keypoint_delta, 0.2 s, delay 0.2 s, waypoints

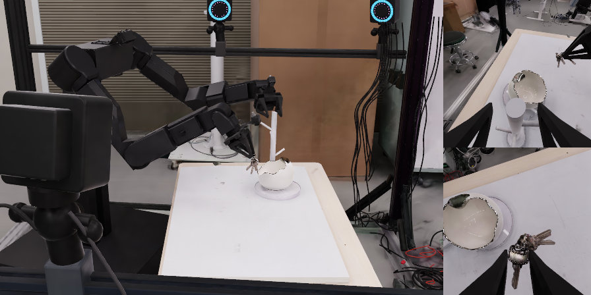R 97 623 1651, 59 80 -12, -30 8 -95, 25. L 198 554 1886, 24 41 -88, -96 -1 -27, 51. Camera 819, 0 34 94, 100 0 0

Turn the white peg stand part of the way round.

R515502542499493542532487547 L501505490551502514453501488
